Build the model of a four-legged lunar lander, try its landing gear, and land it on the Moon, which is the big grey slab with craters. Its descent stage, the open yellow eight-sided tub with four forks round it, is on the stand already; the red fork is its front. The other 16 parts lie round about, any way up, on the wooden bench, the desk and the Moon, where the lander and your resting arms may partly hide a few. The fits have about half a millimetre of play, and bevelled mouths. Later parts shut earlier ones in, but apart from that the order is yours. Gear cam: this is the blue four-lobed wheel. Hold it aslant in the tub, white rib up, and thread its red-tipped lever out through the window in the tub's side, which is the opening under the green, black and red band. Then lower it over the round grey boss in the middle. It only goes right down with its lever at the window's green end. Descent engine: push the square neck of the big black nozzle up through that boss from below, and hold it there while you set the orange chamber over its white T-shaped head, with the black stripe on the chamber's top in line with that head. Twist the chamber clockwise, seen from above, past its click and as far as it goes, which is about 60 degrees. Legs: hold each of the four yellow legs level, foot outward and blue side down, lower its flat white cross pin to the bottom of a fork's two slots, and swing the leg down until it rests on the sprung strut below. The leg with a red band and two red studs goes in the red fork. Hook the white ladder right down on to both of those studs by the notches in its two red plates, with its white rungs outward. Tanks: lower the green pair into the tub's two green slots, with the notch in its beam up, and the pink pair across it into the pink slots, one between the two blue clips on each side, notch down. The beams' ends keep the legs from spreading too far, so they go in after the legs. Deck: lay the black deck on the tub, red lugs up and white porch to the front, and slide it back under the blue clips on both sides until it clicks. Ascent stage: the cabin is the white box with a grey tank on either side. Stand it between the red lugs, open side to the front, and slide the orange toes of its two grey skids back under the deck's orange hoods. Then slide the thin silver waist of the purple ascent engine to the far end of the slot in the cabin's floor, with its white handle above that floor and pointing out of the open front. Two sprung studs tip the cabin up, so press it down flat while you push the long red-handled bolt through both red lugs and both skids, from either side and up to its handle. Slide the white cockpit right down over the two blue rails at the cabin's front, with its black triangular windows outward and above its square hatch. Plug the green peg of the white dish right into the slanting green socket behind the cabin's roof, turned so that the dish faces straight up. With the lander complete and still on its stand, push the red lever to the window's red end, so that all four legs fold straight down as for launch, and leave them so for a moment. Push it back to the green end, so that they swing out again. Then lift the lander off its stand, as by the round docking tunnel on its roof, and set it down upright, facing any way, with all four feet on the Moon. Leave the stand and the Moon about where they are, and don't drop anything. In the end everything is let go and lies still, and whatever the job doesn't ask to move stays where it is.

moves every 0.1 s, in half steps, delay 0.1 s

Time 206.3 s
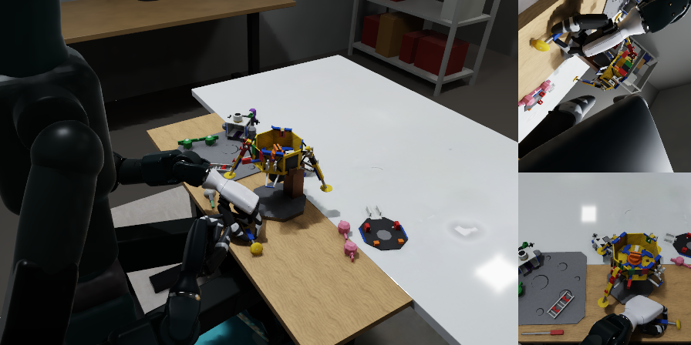C536 R484644407541515590449422536022e421644322 L496682433532570436594483528011e402657471

R476454526519496515515 L488470473
R476454526521496514509 L488470469
R484468525521496520505 L476460476492498501495
R490472527522496528500 L459452487488494503495
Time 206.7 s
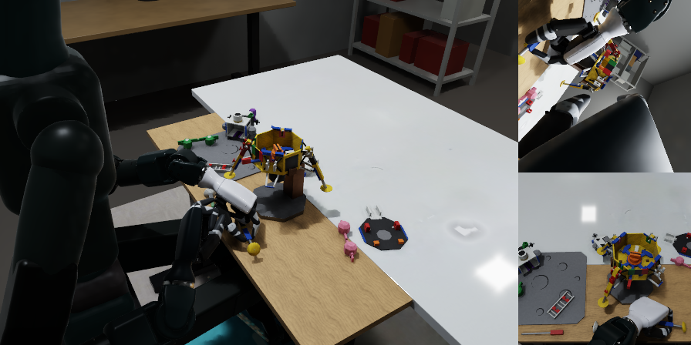C536 R480637411537508593454415526033e419645324 L494677429532570436594483528011e401658468

R493480520515498519500 L469462492492496501495
R497486516513496515500 L461476509486496503495e462508471
R499490518514494521500 L446478524477492506495e446510474
R498492522514496521500 L440478532473488508495
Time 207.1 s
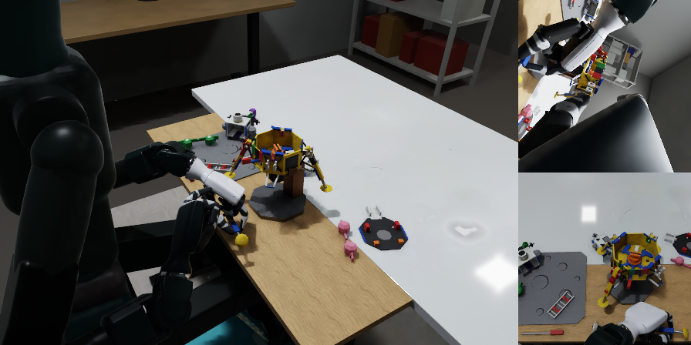C536 R478634415532503595467407515034e418647326 L487670428532565431594487532011e396659465

R498494522514496521500 L437484535475492506495
R498494522514494523500 L436492545475492506495
R500496522514492523500 L436496549477492508495e434504499
R500498524512492523500 L438496552477492506495e436502495
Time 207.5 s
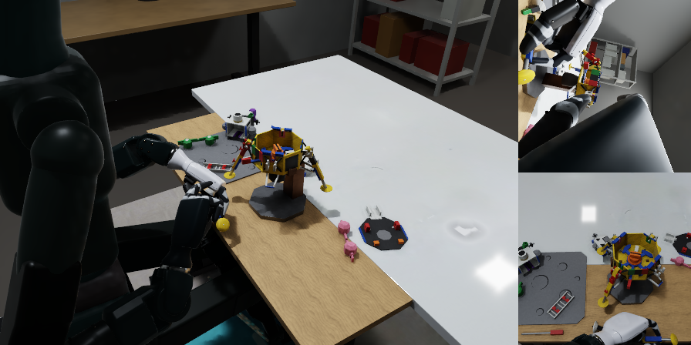C536 R477633419528499596481402504034e418650330 L475665434534552421593496538011e384661465

R500500526512492523500 L440490550476490504495
R500500524512492523500 L440494554478490504495
R500502524510492523500 L444492556478490502495
R500504526510492523500 L447486560478490500495
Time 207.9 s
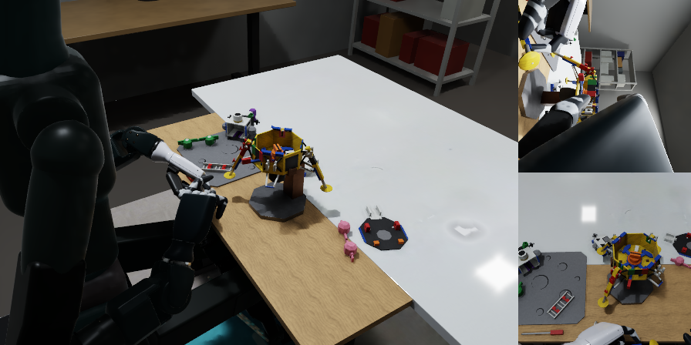C536 R477632424522495597496400495034e419652333 L464662443537537415591505542011e372660466

R500504526510490523500 L451484563480488501495
R498506526510490525500e517510511 L457480567482486499495
R498506528510490523500 L461476565482486497495
R500506526509490521500 L463474565482486497495
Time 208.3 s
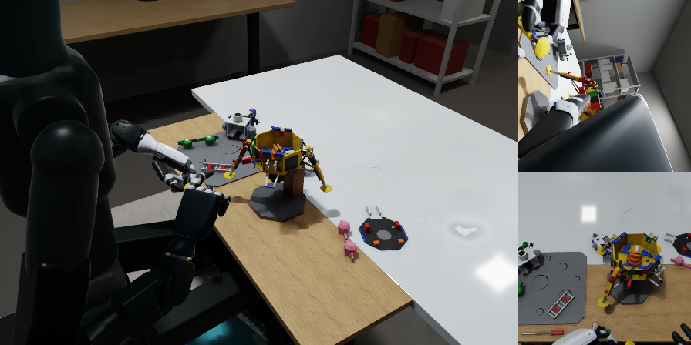C536 R476633429516490598514402488034e421654336 L456657454544522413588511547011e362659469

R503504516505494514500 L477486542490490499495
R497504520505492514500 L481484545490490497495
R496508524507490521500e520506505 L478468553484488495495
R494508530508488523500e523506508 L473466566484484495495
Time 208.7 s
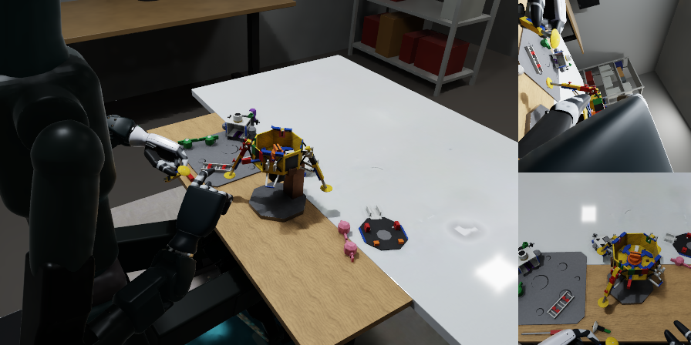C536 R475634433511487598526405484034e423655338 L451652463550511414585513552011e357657471

R501506518503494512500 L481482543492490497495
R503506518503494512500 L485482543492490497495
R498508524507490519500 L482466551486488495495
R494510530506488523500 L479462567486484495495
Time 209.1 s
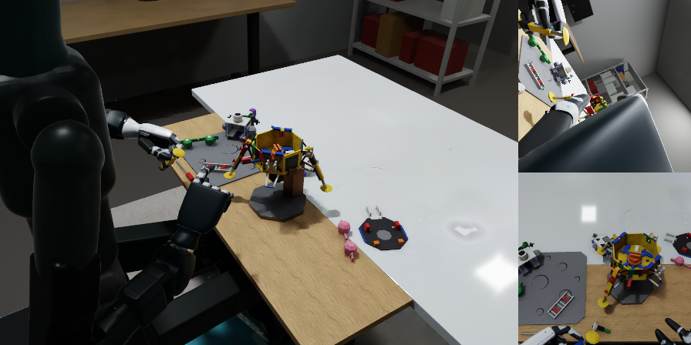C536 R474634437507483598537409482034e426656340 L447646472557502418581515556011e353656473

R497506520503492514500e522504504 L485478543492490497495
R494504522505492514500e526502502 L487478541492490495495
R496506524505488518500 L484466551486488493495
R494508528505486518500 L481460565486484493495
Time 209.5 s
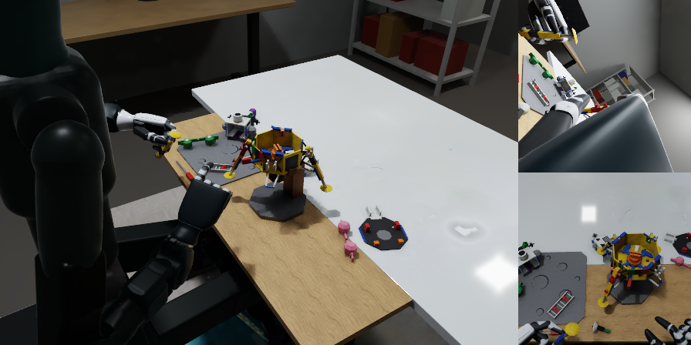C536 R472635442502479598550415481034e429658342 L444639481563493422578516561011e351655474

R497506520503492512500 L489476543492490497495
R492506521503490512500 L489474539494490496495
R488506529505486520500e521506514 L484460547489490491495
R488508533504486522500e527506516 L482454559489486491495e476484530
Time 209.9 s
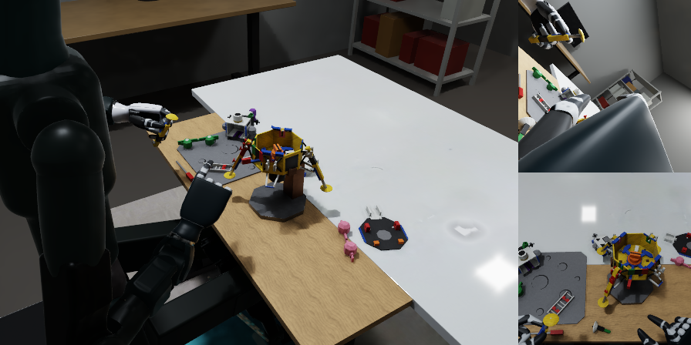C536 R471636446496476597560422483034e431659344 L442633490568484428573517566011e349654477

R496506522501492512500 L489472541492490495495e474484528
R494506528503488516500 L493496516
R485510541504480526500 L496502502
R476510550506476531500
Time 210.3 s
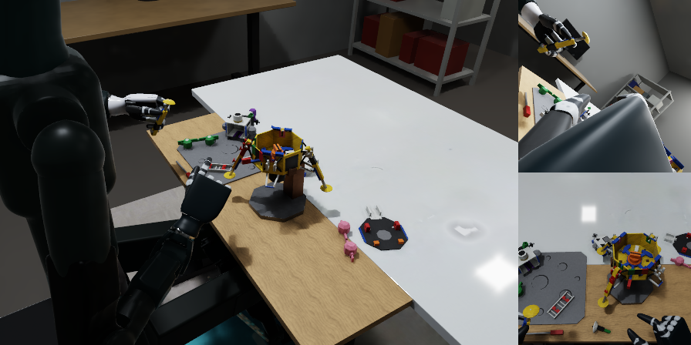C536 R469637451491472596571431487034e435660347 L440628496571479433570518569011e346652480

R476506552506476531500 Le487490513
R472506552504476530500e536508535 Le485488517
R472504552504474530500e540506535
R476506552502474526500
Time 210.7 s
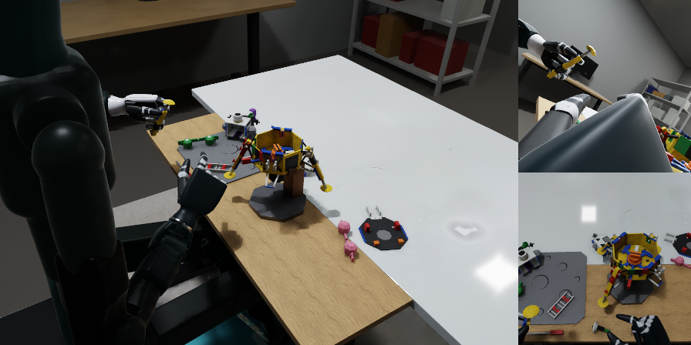C536 R463639461482465592587450499034e438662354 L440628496571479433570519569011e344651481

R474504552502476526500
R466504554502474530500 Le485488515
R466504554500474530500e529504542 Le483488519
R466506554498474528500e533502541
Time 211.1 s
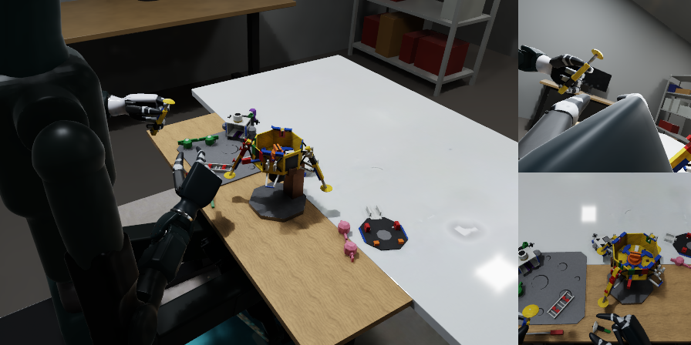C536 R458641470474459588594470514034e442663361 L440628496571479433570518569011e343650482

R470506552496474526500
R470508552492474527500
R466508554490474527500
R466508552488474527500 Le487488517
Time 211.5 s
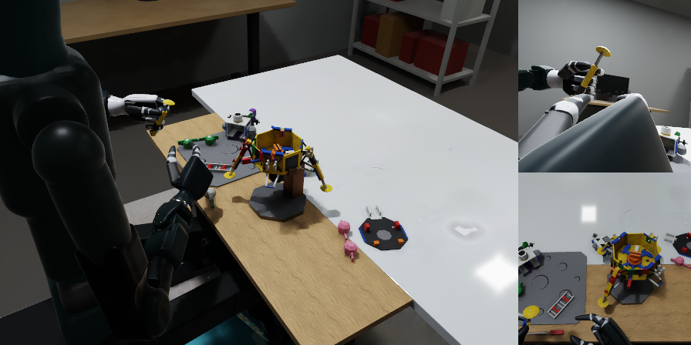C536 R452643480467457584594491532034e447663368 L439628496571479433570519569011e342649483

R466510550486474527500 Le487488517
R466508548484476525500
R469508544482478523500
R478500528489486513500
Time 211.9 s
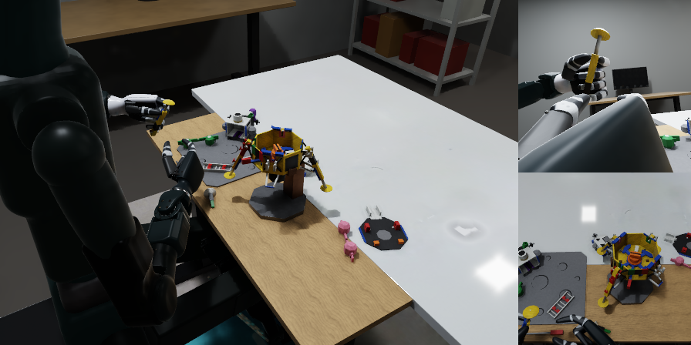C536 R446646489462459583587513547034e449663375 L439628496571479433570519569011e340648485

R477492518485486511500
R471490514479482514500 Le489488515
R475484508487484511500 Le489488517
R482480505496490506500
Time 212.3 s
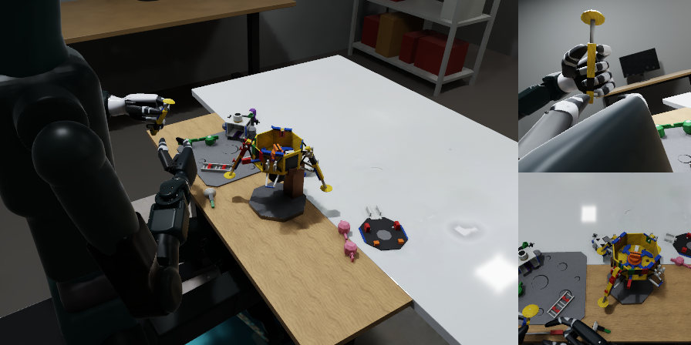C536 R442646492457465583581527553034e451663379 L440628496571479433570518569011e339647485

R486484503496494502500
R486484501496496502500
R486484501498496502500
R486484501498494502500e516496507
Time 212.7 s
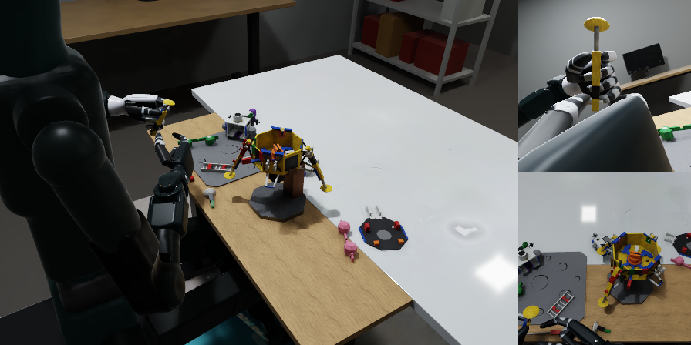C536 R440643493455467583579529554034e452662381 L439628496571479433570519569011e338647486

R486486501498494502500e521494508 Le491490513
R492490499 Le491490515
hold
hold
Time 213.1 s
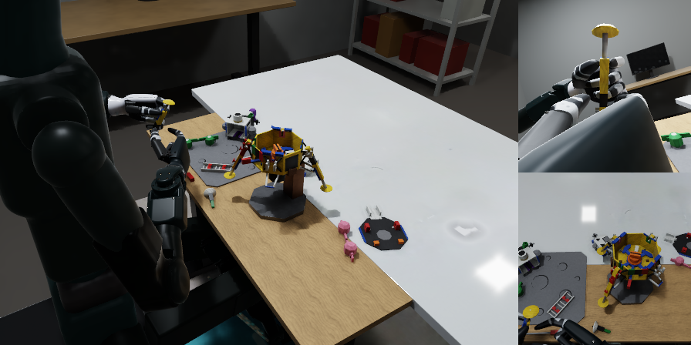C536 R438639493453467582577530556034e454662382 L439628496571479433570518569011e337646487

R500504498
R500504498
hold
hold
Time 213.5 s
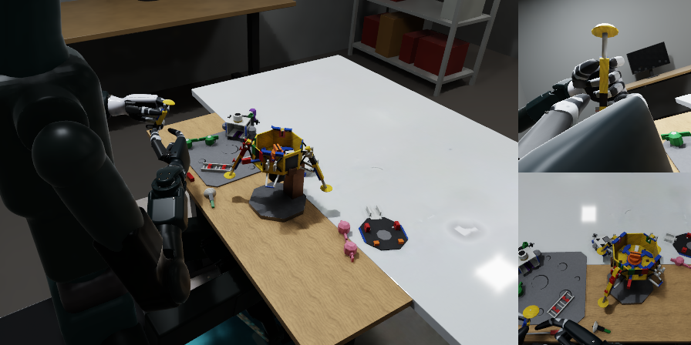C536 R438640493453467582577530556034e454661382 L439628496571479433570519569011e337645488

hold
hold
R496498506498498500500
R493498512498496498500
R491494513
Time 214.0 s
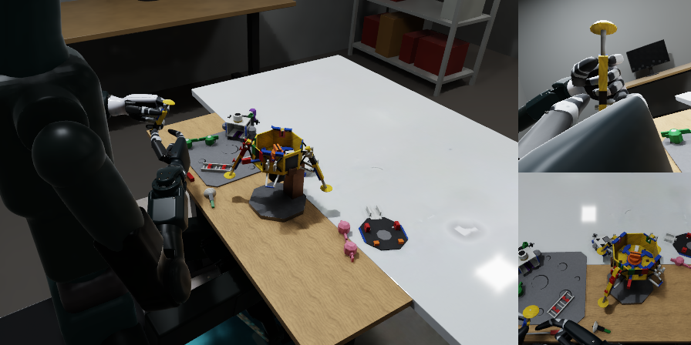C536 R438640494452469582577530556034e455661383 L440628496571479433570518569011e337645488

R489492515502496496500
R489496513e521492516
R491494513500496498500e523492518
R495490514
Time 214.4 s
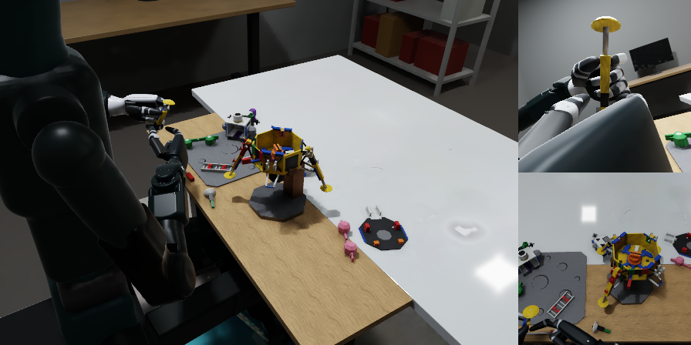C536 R435639496450469580575530559034e457660386 L440628496571479433570518569011e337645488

R497492514
R493494514
R491494515
R493494514e515492517
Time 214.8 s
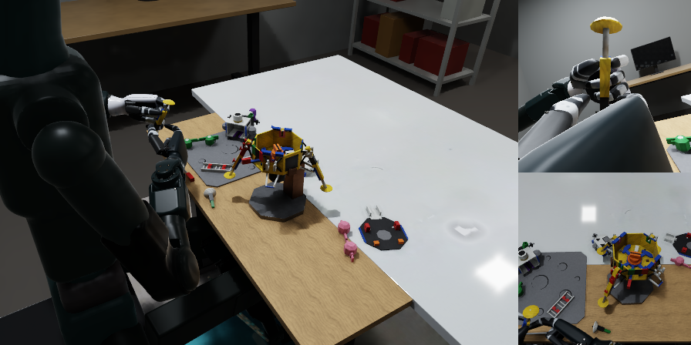C536 R435639498449469581576529559034e458660388 L440628496571479433570518569011e337645488

R495496510e517492511
R500496506
R504498502
hold
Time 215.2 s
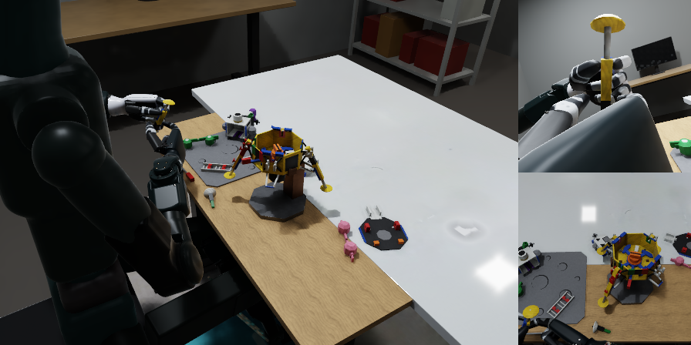C536 R433638499449469580575529559034e460659390 L440628496571479433570518569011e337645488

R502498500502500500462
R502498500502500500462
R502500502500500500492
hold
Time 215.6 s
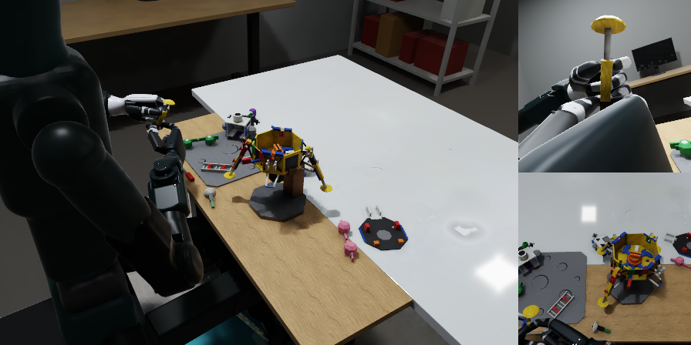C536 R433638499449469580575529559011e460659390 L440628496571479433570518569011e337645488

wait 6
L500500500500500500529
L500500500500500500529
L500500500500500500514
R496500498 L500500500500500500505
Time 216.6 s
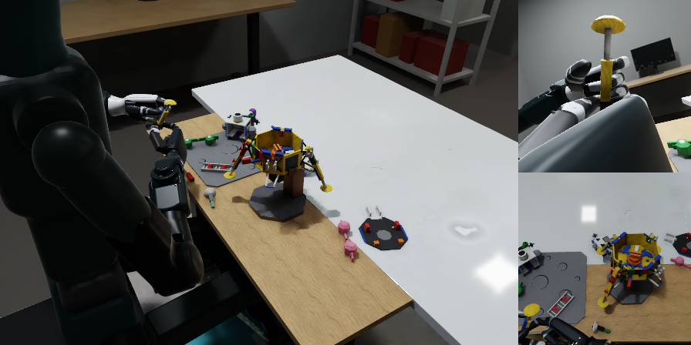C536 R434638499449469581576529559011e460659390 L440628496571479433570519569025e337645488

R496498498 L489500511
R496498498 L478502524
Re524490504 L474506532
Re530488504 L474508532
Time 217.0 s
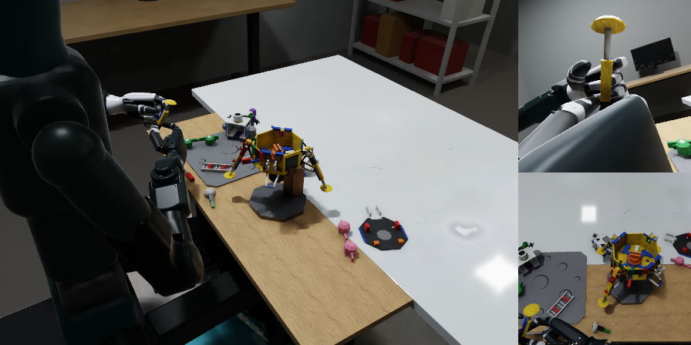C536 R434638499450469581575530559011e461658390 L437628499571478433570518569026e336644489

R525476490509496483496 L482506521
R544458481516494473496 L493504510
R550448474519494465496
R550450472517494463496
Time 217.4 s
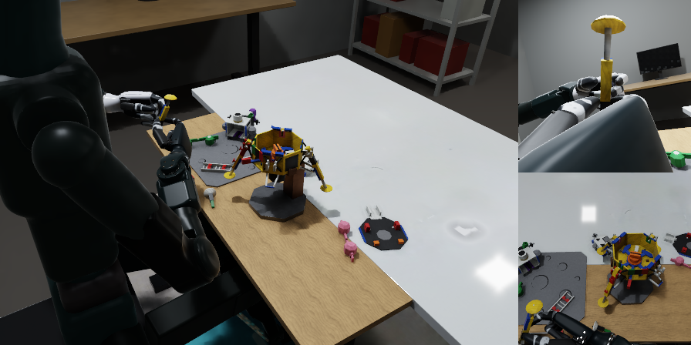C536 R438633497444469577576517563011e470655389 L435629503572479434570518569026e334642490

R532468480510496477496e577454492
R532466480510494477496e577448492
R534454474514492469496
R529464482512496477496
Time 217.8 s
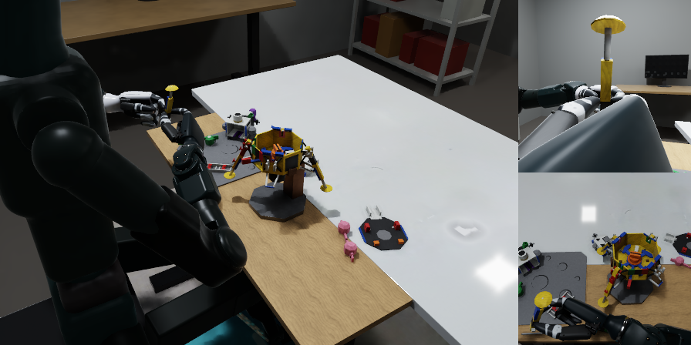C536 R444625493435474571574497567011e483647387 L434629503572479433570519569026e334642490

R528464480510496477496
R526454472512492471496
R530438468517492463496
R532438468517492461496
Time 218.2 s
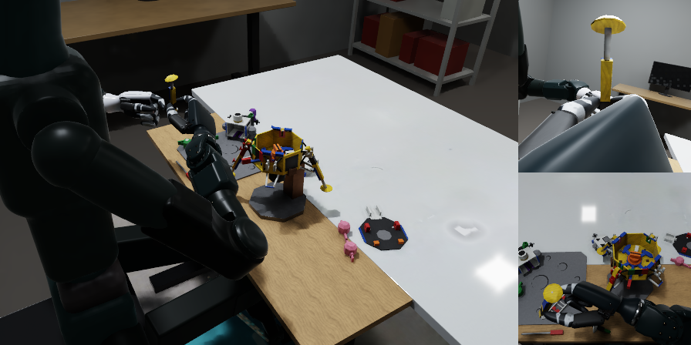C536 R448616488428480566569477569011e493639385 L434629503572479433570519569026e334642490

R527440466517492461496
R527442466517492463496
R523444464515492463496
R521446463515494463496
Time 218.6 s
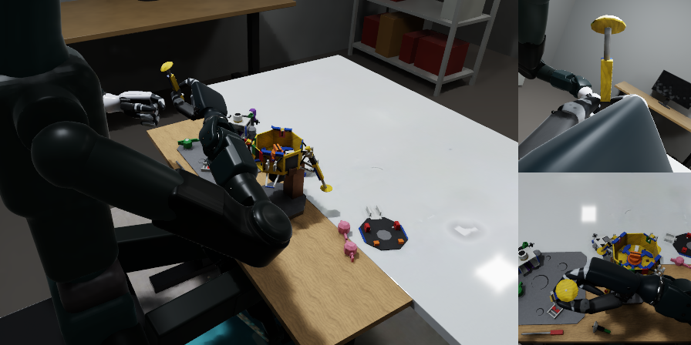C536 R453604482420493560555452568011e503626381 L434629503571479433570519569026e334642490

R517446463515494463496
R515448465515492463496
R513452465515492461496
R513456465515494461496
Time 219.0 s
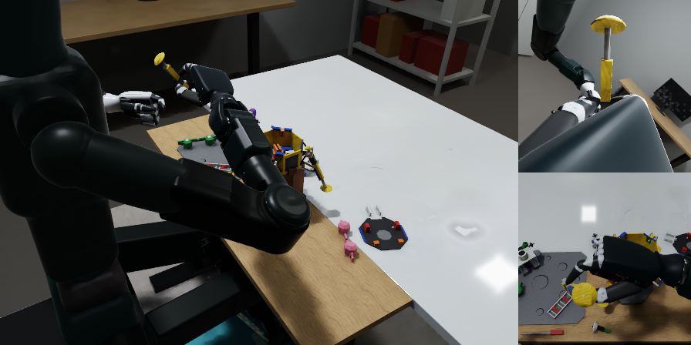C536 R455594474417511555534431564011e510613377 L434629503571479433570519569026e334642490

R510460467513494463496
R510464467513494463496
R510468469513494463496
R512472469513494463496
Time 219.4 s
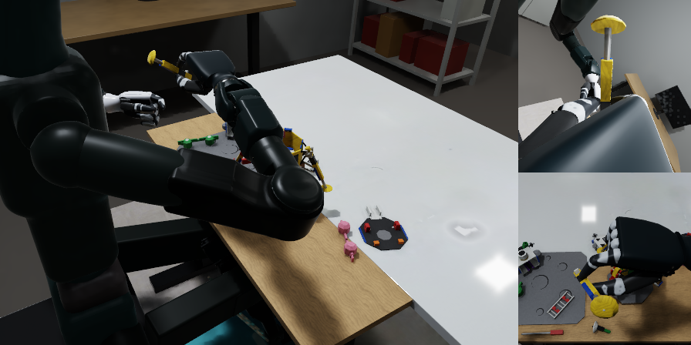C536 R457588469420526554513420558011e514603373 L434629503571479433570519569026e334642490

R514480471511494463496
R516484473511494465496
R518492475509494465496
R522498480509494465496
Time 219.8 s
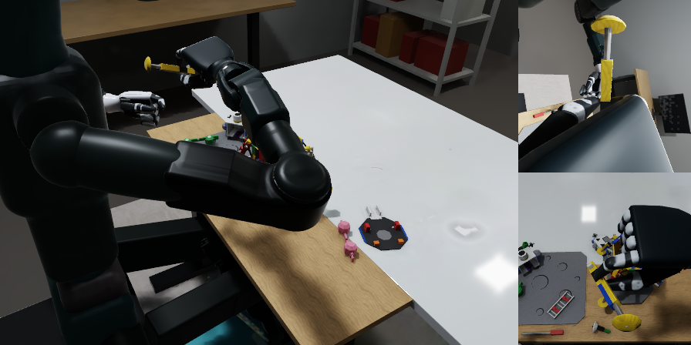C536 R459586463427543553488415551011e515594369 L434629503571479433570519569026e334642490

R525506482507494464496
R527510482505494464496e502418472
R531520484503492464496e497368466
R539514483503492462496
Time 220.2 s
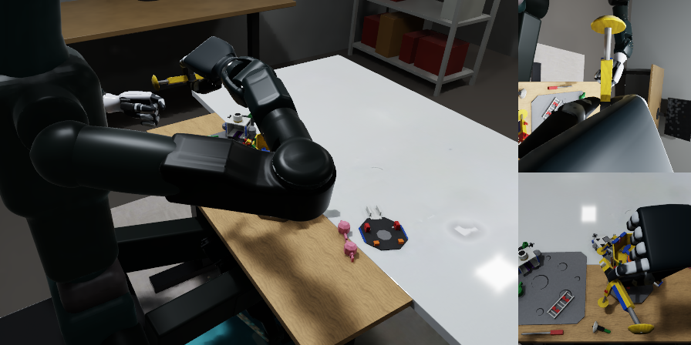C536 R464591460438559552463420547011e516584365 L434629503571479433570519569026e334642490

R547506483505492460496
R547514485503490460496e480394495
R547524487499490464496
R545522489499490466496
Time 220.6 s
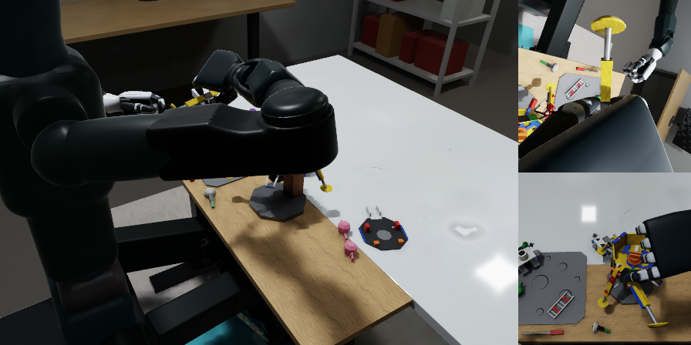C536 R473600457454575548439434544011e514564362 L434629503571479433570519569026e334642490

R527514492497492482496e487448509
R525520488493492483496e489458513
R535528489494488475496
R527524488493490483496
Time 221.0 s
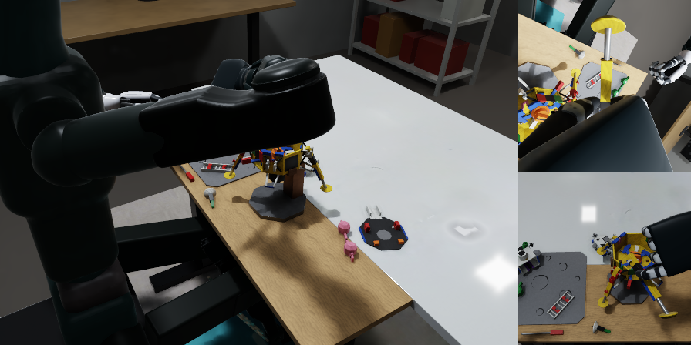C536 R482607455468584544425450542011e512556364 L434629503571479433570519569026e334642490

R525532484491490487496
R532542478487486481496e492474521
R526536480487490485496e492472523
R525528484489488485496
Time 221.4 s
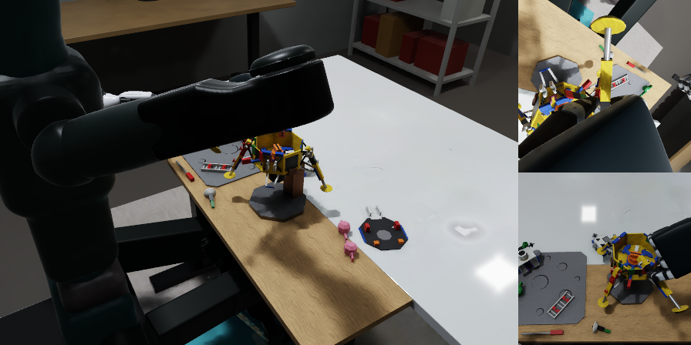C536 R489616451479591535415465540011e511553367 L434629503571479433570519569026e334642490

R532532480489484483496
R528536478487490487496
R528538472485490489496e490472531
R528538468483488487496e487468537
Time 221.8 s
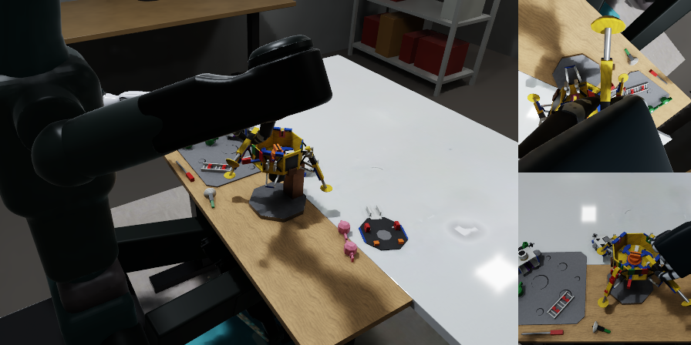C536 R497623448490596528408480534011e511551371 L434629503571479433570519569026e334642490

R523520482487488487496
R513508489490488493496
R515516483490492495496
R513518481490494495496e488474529
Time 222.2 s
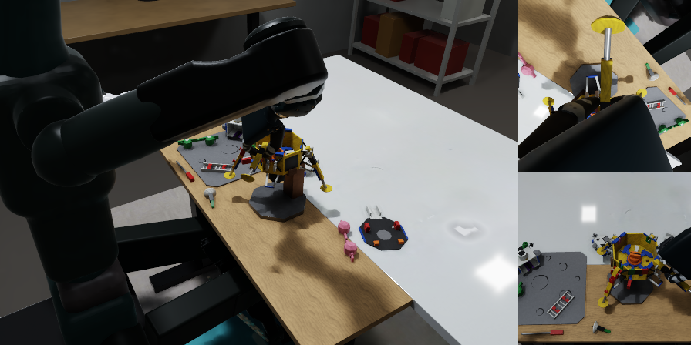C536 R503629444499598520404493528011e510548376 L434629503571479433570519569026e334642490

R509514481490496497496e485470535
R503500492492496499496
R496496504
R498508498498498502496
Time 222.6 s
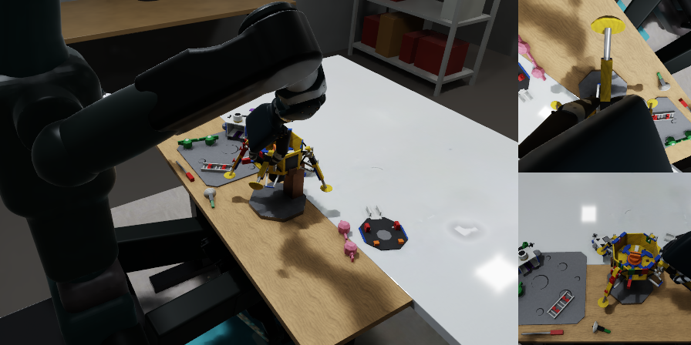C536 R506632442503599515403499525011e508545380 L434629503571479433570519569026e334642490

R498514496e492490525
R500514494496500504496e492490527
R498510498494498502496
R494500502
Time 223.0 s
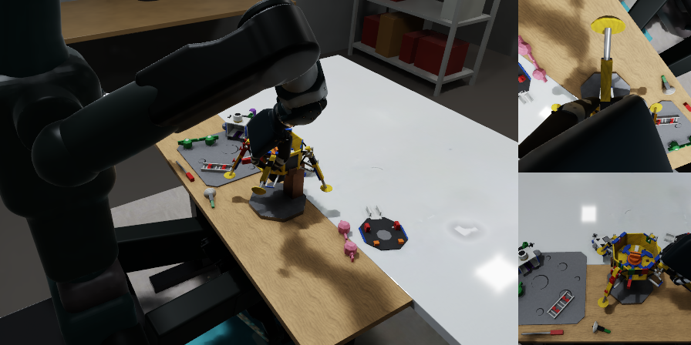C536 R507635442504599514403500524011e508544383 L434629503571479433570519569026e334642490

R494500496
R494498496
R496498494
R496498494498502506496
R496498494498502506496
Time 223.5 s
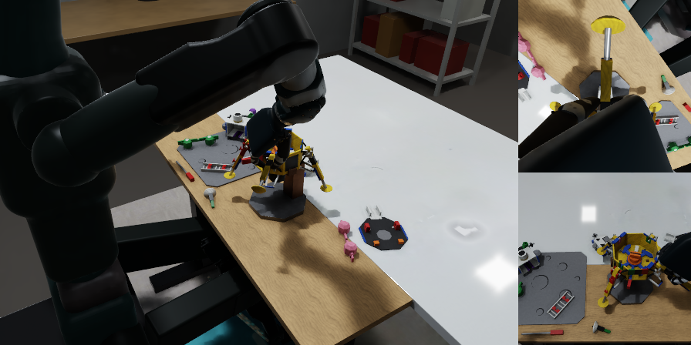C536 R507635443504599514403501523011e508544385 L434629503571479433570519569026e334642490

R496498496
R496498498
hold
hold
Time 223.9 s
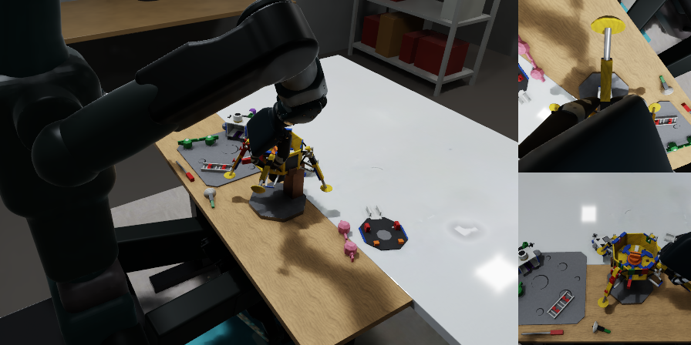C536 R507635442503599513403499524011e507544385 L434629503571479433570519569026e334642490

hold
hold
hold
L527478494506514494475
L551458488511530491475
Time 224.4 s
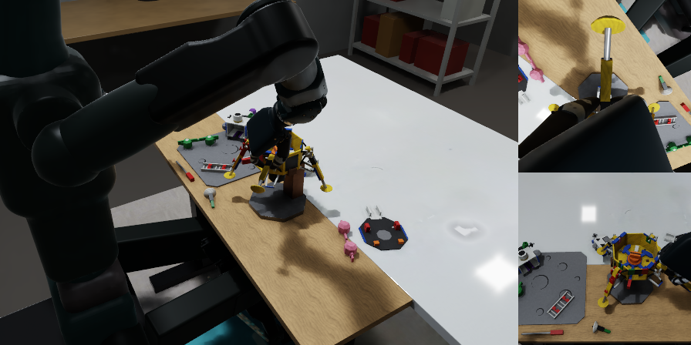C536 R506635442502599513403499524011e507544385 L435629502571479432571518568022e335642492

L567442483517536487494
L571440483521536488505
L572442479523536490505
L574442477525536492505
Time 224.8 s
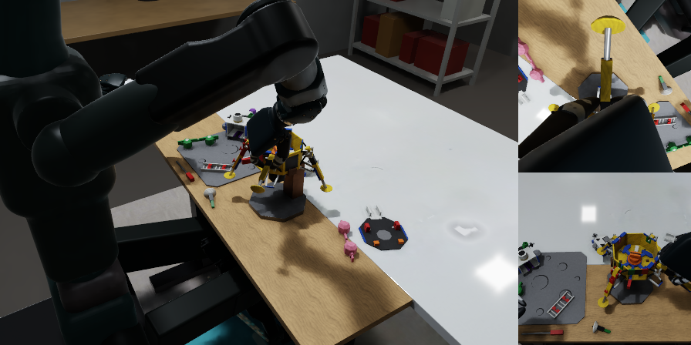C536 R506635442502599513403499524011e507544385 L446620499552483416586507551002e350642507

L572448475527532492505
L570454475529528494505
L547468481520518495505
L550472480522518496505
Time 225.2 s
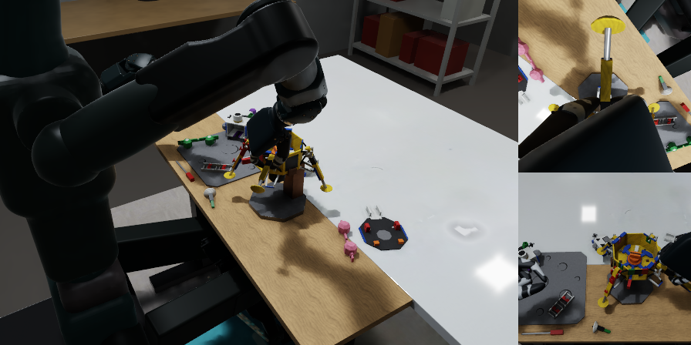C536 R506635442502599513403499524011e507544385 L458611494533496406594498533002e370637522

L560482472528520500500
L548478477520516499505
L548480475522514498505
L560494468530514500505
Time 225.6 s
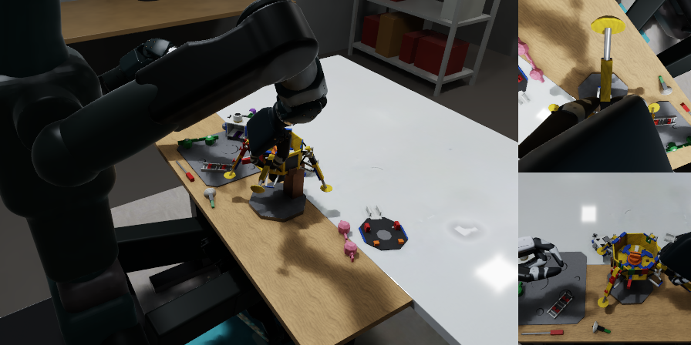C536 R506635442502599513403499524011e507544385 L467609490522510403597494522002e384631528

L546492473522512500505
L546492469524512498505e565456519
L558508468532512500505e575448516
L542502475524510500505
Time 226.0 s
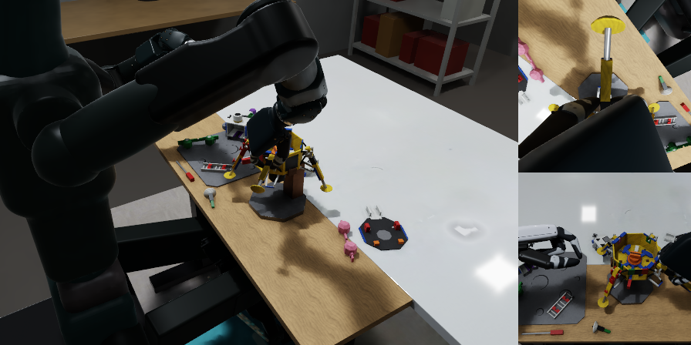C536 R506635442502599513403499524011e507544385 L477610485514528405599493513002e396624531

L544498473524510496505
L554516470534510499505
L559522460538512499505
L557520460538514495505
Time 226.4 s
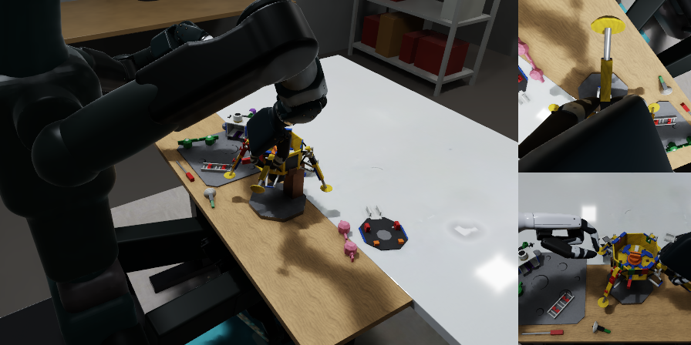C536 R506635442502599513403499524011e507544385 L487613481509548413599491506002e409616532

L553522464538514495505
L551526466538512495505e565450487
L548526469538512495505e559450484
L548526475541512493505
